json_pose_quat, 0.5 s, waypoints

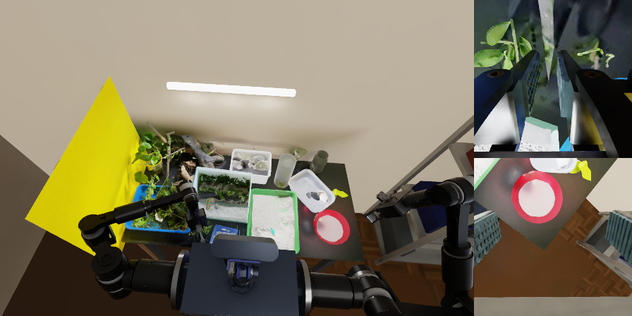R 305 -496 425, 30 0 -95, 62 -76 20, 84. L 308 229 18, 0 2 -100, -40 92 2, 15. Camera -118 14 1315, 57 3 -82, 7 -100 1
{"right": {"position": [0.305, -0.496, 0.425], "rotation": [0.053, 0.926, 0.345, 0.142], "gripper": 0.084}, "left": {"position": [0.308, 0.229, 0.018], "rotation": [0.002, -0.206, 0.979, 0.009], "gripper": 0.015}}

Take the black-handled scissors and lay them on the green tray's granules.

{"right": {"rotation": [0.053, 0.926, 0.346, 0.142]}, "left": {"position": [0.299, 0.225, 0.016], "rotation": [0.002, -0.203, 0.979, 0.009], "gripper": 0.017}}
